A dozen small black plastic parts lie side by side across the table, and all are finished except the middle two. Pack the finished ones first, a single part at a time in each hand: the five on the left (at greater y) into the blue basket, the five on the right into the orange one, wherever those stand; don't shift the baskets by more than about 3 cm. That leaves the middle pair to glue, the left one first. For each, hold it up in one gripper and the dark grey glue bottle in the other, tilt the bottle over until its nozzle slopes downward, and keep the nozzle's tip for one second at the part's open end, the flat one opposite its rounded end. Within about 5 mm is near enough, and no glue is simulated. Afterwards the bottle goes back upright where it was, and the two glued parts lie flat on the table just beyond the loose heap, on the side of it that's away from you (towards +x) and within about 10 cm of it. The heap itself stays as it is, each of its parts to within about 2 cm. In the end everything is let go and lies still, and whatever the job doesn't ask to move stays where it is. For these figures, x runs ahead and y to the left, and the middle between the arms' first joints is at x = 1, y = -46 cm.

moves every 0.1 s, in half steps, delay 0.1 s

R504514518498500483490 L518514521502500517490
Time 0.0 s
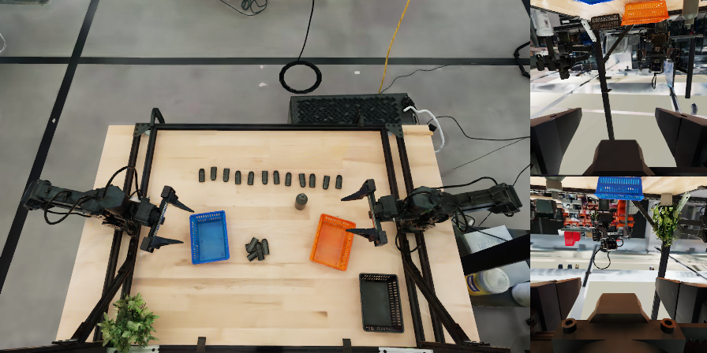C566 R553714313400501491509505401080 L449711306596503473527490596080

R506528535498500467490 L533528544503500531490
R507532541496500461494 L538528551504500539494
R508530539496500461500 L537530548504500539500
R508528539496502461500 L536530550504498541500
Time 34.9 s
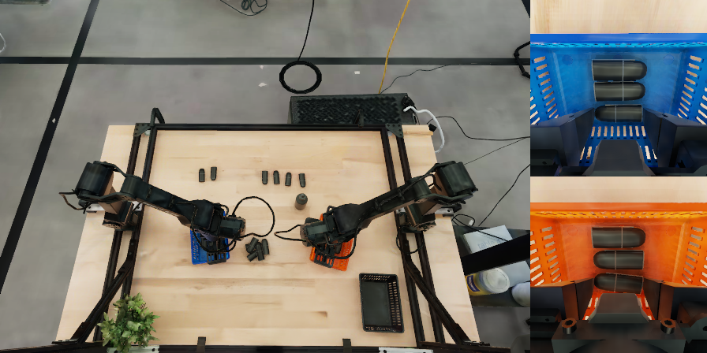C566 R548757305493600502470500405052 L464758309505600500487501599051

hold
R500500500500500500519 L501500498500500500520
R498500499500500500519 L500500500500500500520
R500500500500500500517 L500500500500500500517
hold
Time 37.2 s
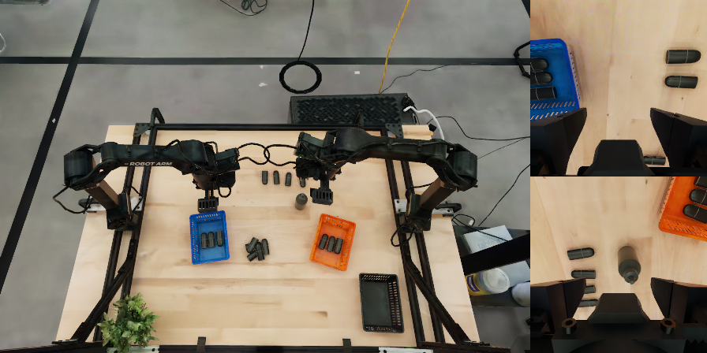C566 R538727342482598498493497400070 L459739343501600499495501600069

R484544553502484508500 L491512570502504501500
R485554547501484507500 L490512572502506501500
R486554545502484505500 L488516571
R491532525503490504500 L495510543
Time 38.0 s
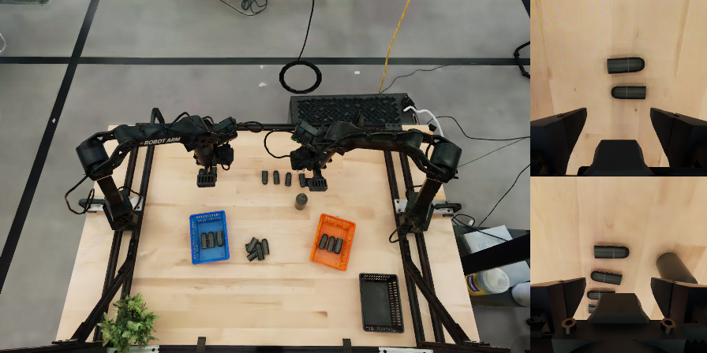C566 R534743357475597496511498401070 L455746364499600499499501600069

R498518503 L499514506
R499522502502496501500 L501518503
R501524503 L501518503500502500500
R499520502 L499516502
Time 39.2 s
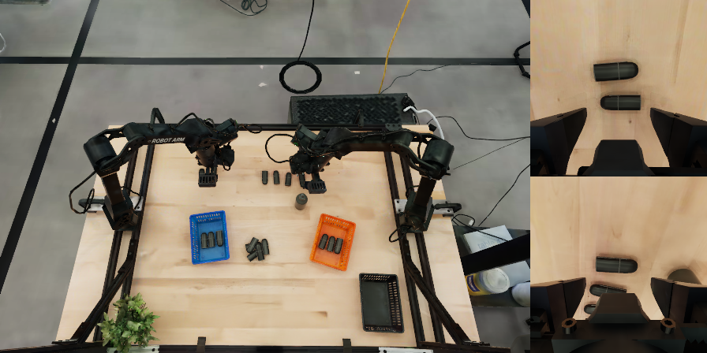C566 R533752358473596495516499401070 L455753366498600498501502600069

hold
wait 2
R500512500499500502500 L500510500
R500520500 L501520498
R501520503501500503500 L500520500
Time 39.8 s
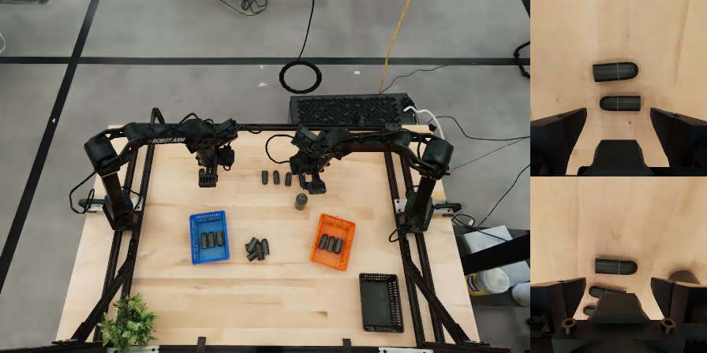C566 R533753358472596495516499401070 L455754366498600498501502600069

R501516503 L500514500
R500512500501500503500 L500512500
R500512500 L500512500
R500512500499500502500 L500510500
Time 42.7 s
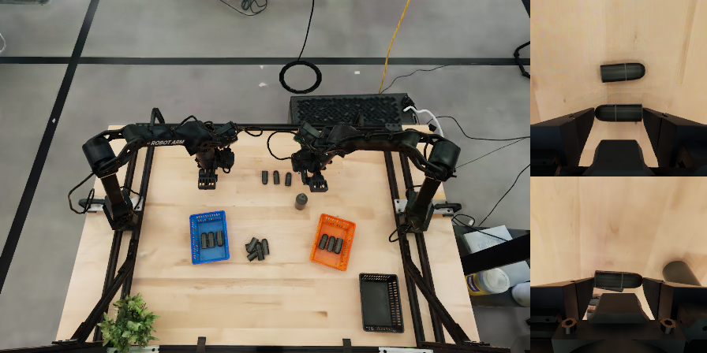C566 R534745357471596495513499401052 L455751362498600498501502600051

R530424434498516492490 L500440413500492500490
R531458428496516491490 L497454418500492500490
R527480430496516491490 L498466426498494499490
R525496443498514492490 L498476442
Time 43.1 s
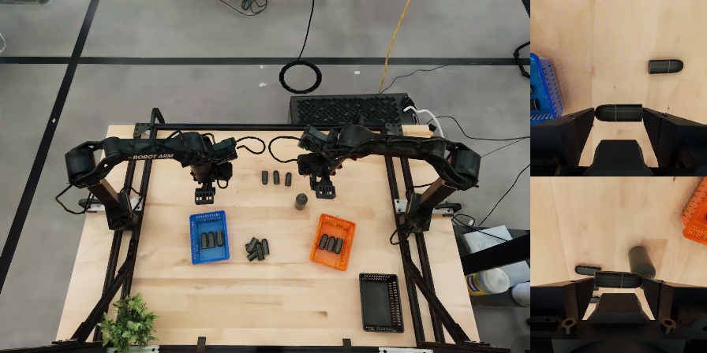C566 R539731345476597496502497400052 L455740346498600499495501600051

R525502443499514493490 L498484446500496500490
R527508439499514493490 L499488444
R526514432498514492490 L497494439499494502490
R525518434498516492490 L497498439
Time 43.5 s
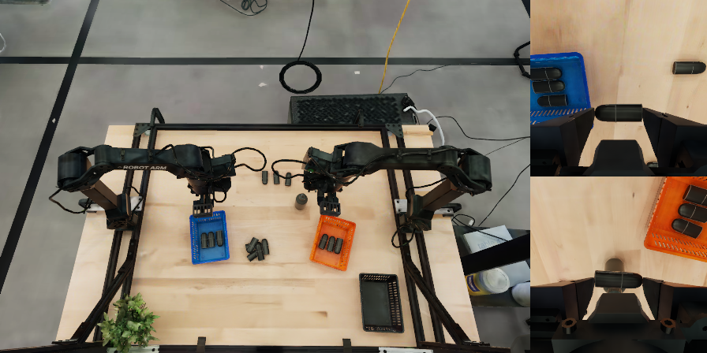C566 R544731333481598498493497400052 L455737335498600499493501600051

R525518434498516492490 L497502439500494500490
R527518435498516492490 L499504440
R527522435498516492490 L499514436498496499490
R527522435500516491490 L502518430498494499490
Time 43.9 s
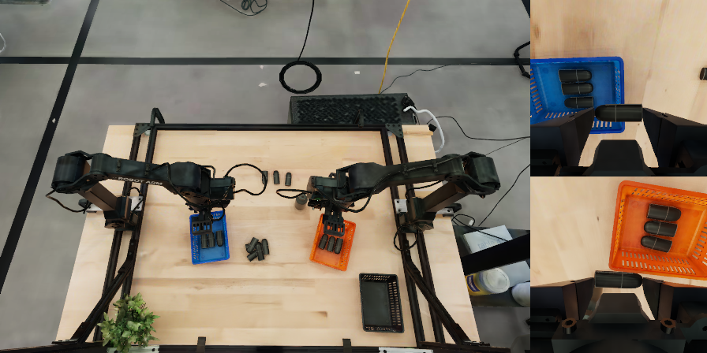C566 R549734320486599500482497402052 L455737323498600499490500599051

R524520445499514493490 L499518440499494502490
R520526447501514494490 L499524449
R523534446499512493490 L500534454500498500490
R513524464500508496490 L499524472
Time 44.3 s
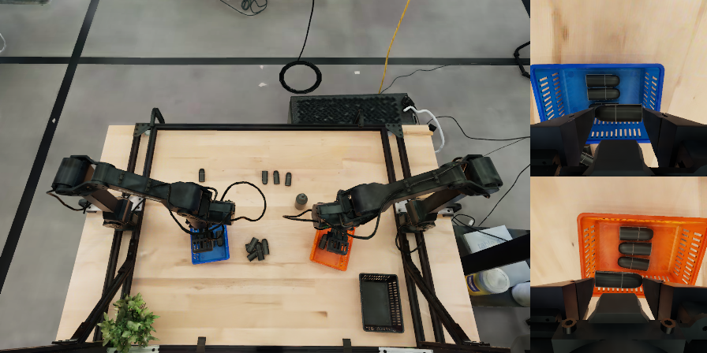C566 R554739308491600502473499404051 L455742312498600499487500599051

R509528480 L498526483
R506536481 L501532487
R510540478 L500536484
R505522487 L500518491
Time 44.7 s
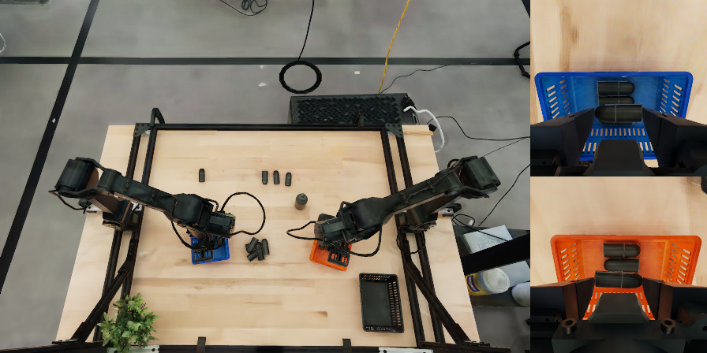C566 R556745303492600502470500405051 L455748308498600499487500599051

R502520497 L499516497
R500522500 L500518500
R500524500 L500520500
R500520500 L497516501
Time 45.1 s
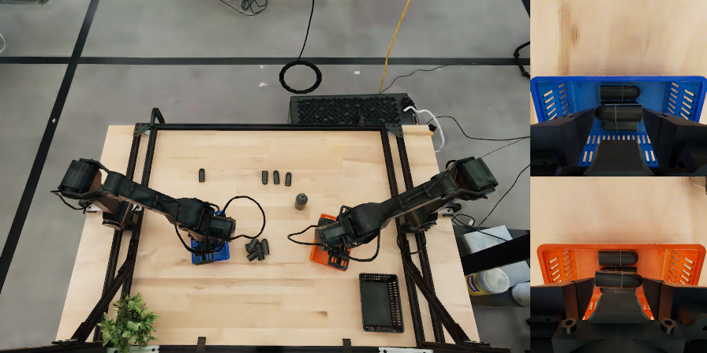C566 R556749302492600502470500405051 L455751307499600499487500599051

R500516500 L500512500
R500514500 L500512500
R500512500 L500510500
R502512501 L498510499
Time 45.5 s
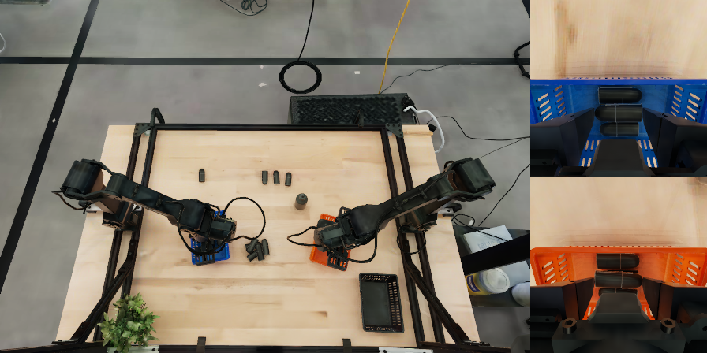C566 R556752302492600502470500405051 L455753307499600499487500599051

R500512500 L500508500
R500510500 L500506500
R502506501 L500504500
hold
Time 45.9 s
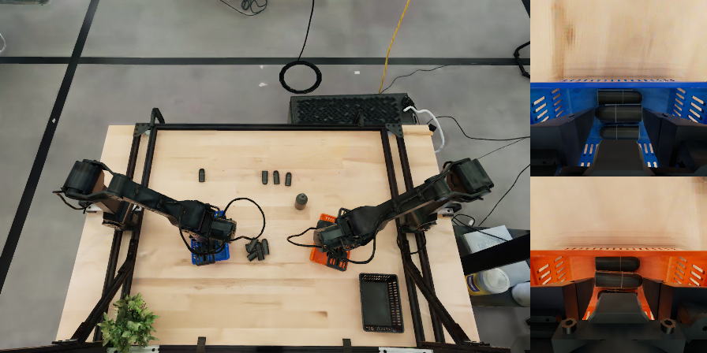C566 R556754302492600502470500405051 L455755307499600499487500599051

hold
hold
R500502500500500500519 L500502500498500499520
R501500498500500500519 L499502502500500500520
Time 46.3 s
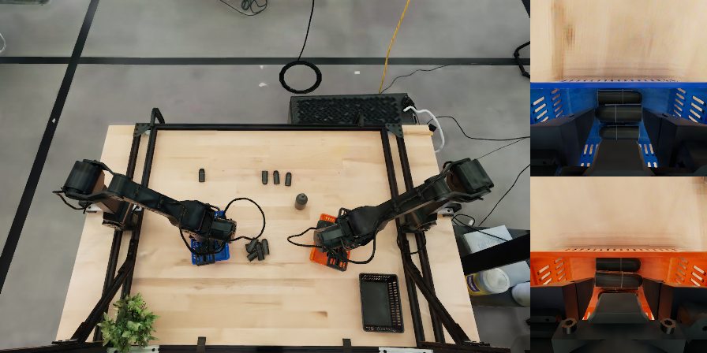C566 R556754302492600503470500405052 L455755307498600499487500599051

R501500498500500500517 L500500500500500500517
hold
hold
hold
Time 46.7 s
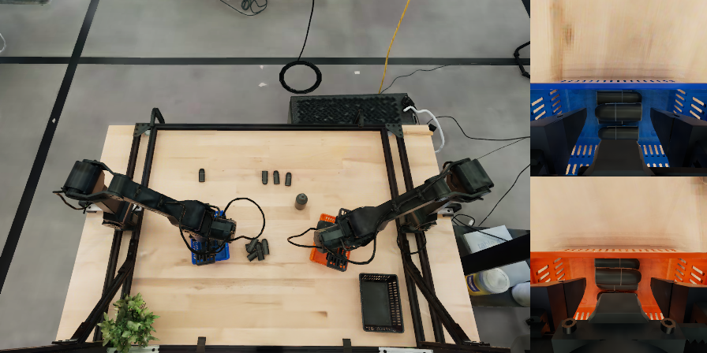C566 R556754302492600503470500405069 L455755307499600499486500599069

hold
R500462504 L500474500
R498424508 L499450502
R482406533500496500500 L497436510
R472408558502494497500 L494434519
R463430562501494498500 L496442532
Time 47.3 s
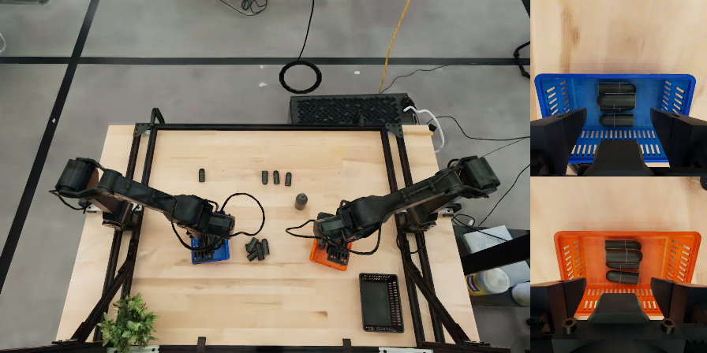C566 R554740306493600503470500404069 L455746308498600499486500599069

R471454557499494497500 L492452539500502500500
R469472556501494498500 L492464548
R468476558 L491470552500504500500
R465480558501494498500 L489484558
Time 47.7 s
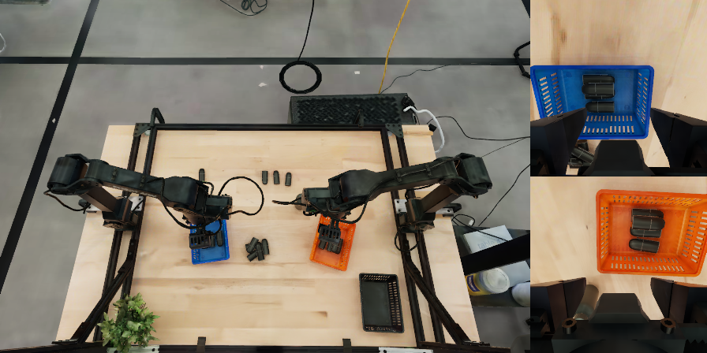C566 R547731317494600502474500403069 L453737317498600499487501599069

R466482561501494498500 L490492559
R466488561499494497500 L490504559
R464490560499494497500 L489510558502502501500
R464490560 L489516558
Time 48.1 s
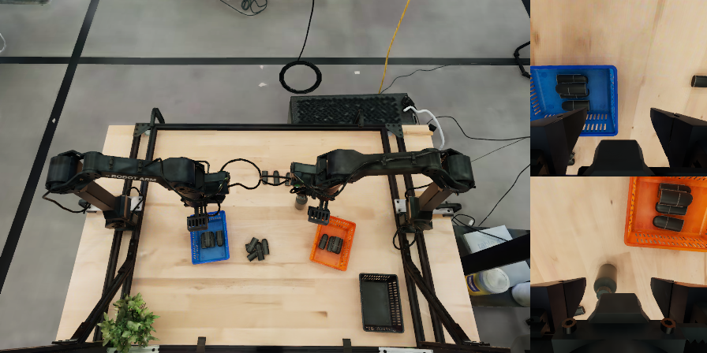C566 R540728329495600502478501403069 L451736328498600499488501599069

R463490562501496498500 L489518558
R464490560501494498500 L489522558500502500500
R466492561501494498500 L489524558
R466496561500494500500 L489524556502502501500
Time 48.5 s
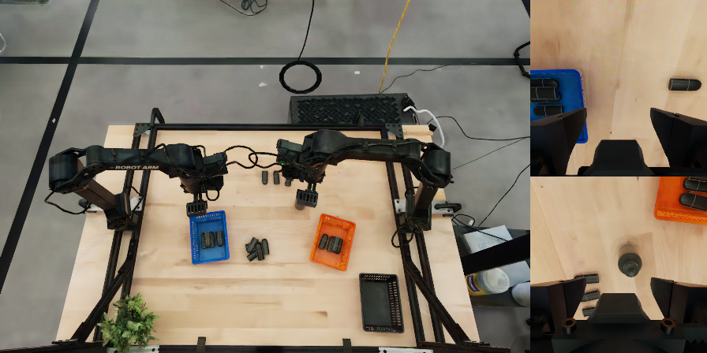C566 R532727341497600501481501402069 L449739339498600498489501599069

R466498561501496498500 L491522557
R465514558499496497500 L489524560500504500500
R466528557499494497500 L487524564
R473528544 L491520550
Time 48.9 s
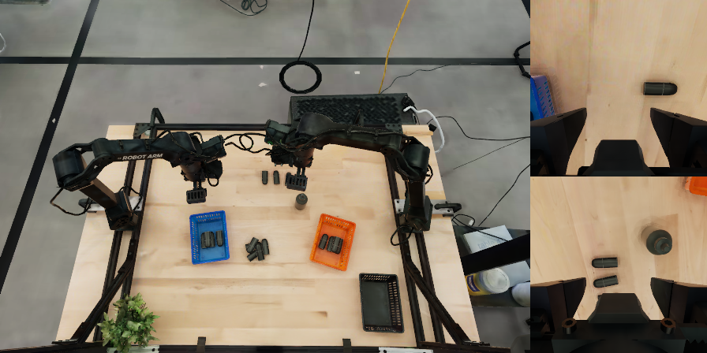C566 R526728353498600501484500401069 L447743351499600499491501600069

R480538532500496500500 L493520546
R486556522500496500500 L492520551502502501500
R492564514499496497500 L493522546
R496556507 L493520533
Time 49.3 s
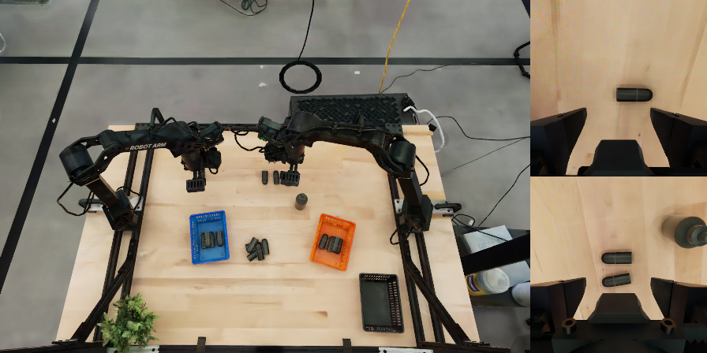C566 R522738359498600501487500401069 L446748361499600498492502600069

R498544503501496498500 L496518523
R497526501 L497512514
R500520500 L497510505
R500522500 L498508499
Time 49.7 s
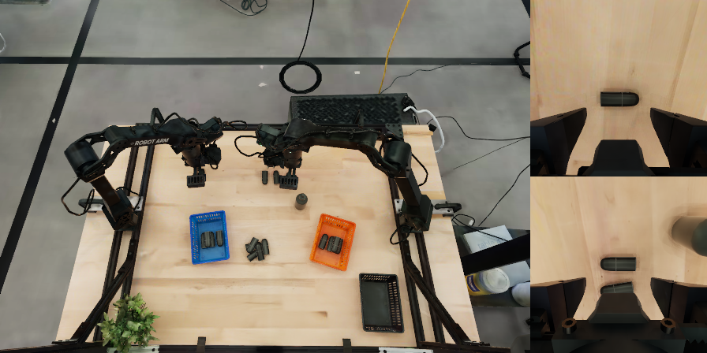C566 R521745360499600500489500401069 L445750365499600499492501600069

R499522502 L500508500
R499518502 L500506500
R500514500 L498506499
R502514501498498499500 L498506499
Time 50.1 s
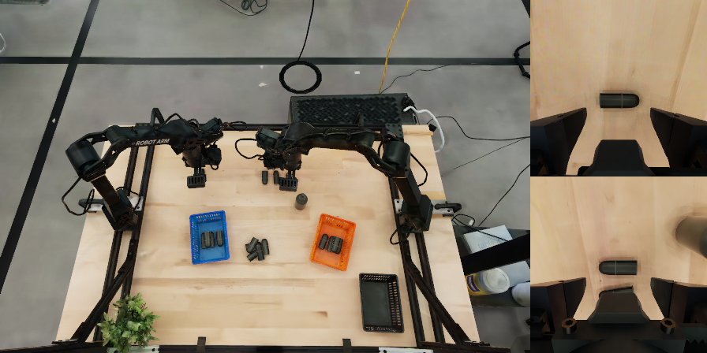C566 R521749360499600500489500401069 L445752365499600499492501600069

R500512500 L500506500
R500510500 L498506499
R500510500 L497504501
R500510500 L499504502
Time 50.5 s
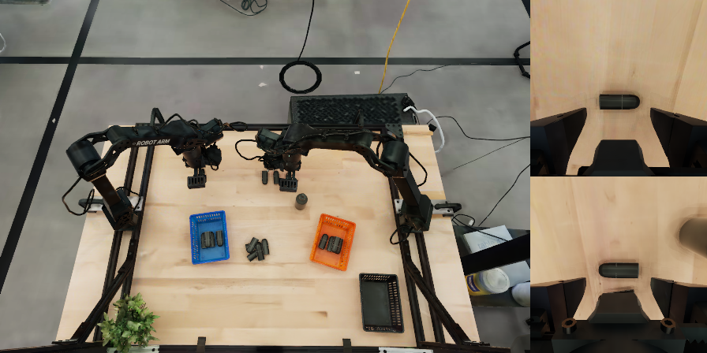C566 R522751360499600500490500400069 L445752365499600499492501600069

R502506501
hold
hold
hold
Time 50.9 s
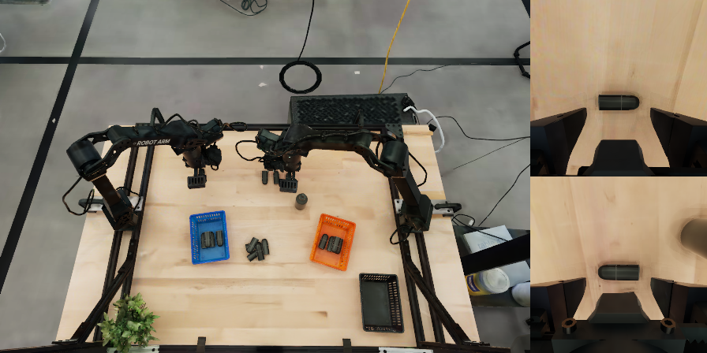C566 R522752360499600500490500400069 L445753365499600499492501600069

hold
R500512500 L500510500
R498518499 L500516500
R499520502 L500520500
R498516499 L500516500
R500516500 L500514500
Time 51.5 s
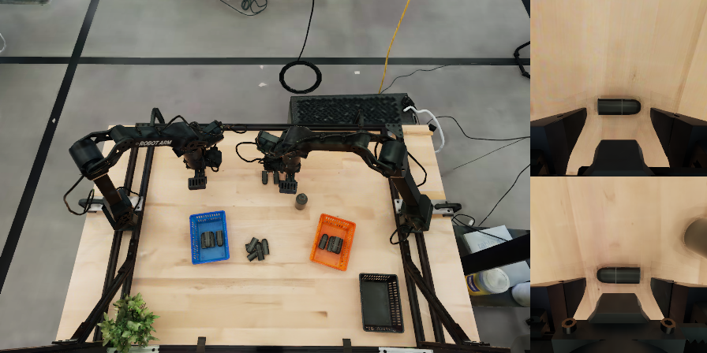C566 R522755360499600500490500400069 L445756365498600498492501600069

R500512500 L500510500
R500510500 L500510500
R499510502 L500510500
R500510500 L497510501
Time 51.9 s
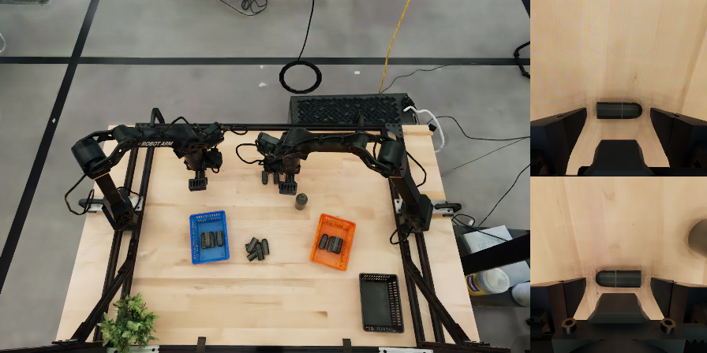C566 R522757360499600500490500400069 L445758365498600498492501600069

R501510498 L500508500
R500506500
hold
hold
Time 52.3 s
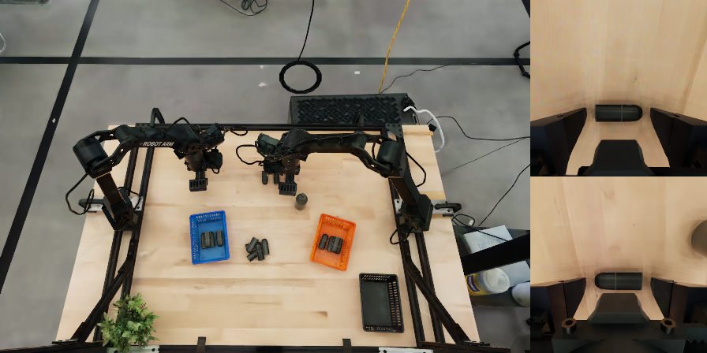C566 R522758360499600500490500400069 L445759365498600498492501600069

hold
R500500500500500500460 L498500499500500500460
R500500500500500500460 L498498499500500500460
R502500501500500500460 L500498500500500500460
R500500500500500500460 L502498501500500500460
